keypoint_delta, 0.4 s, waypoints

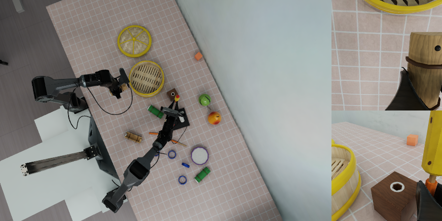R 61 1122 194, 28 19 94, 96 2 -29, 9. L -271 1070 253, 2 100 0, 42 -1 -91, 38. Camera 1199, 0 99 12, 100 0 0

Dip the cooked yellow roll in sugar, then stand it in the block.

R499484504507491499489489505 L500500500498500506503499494
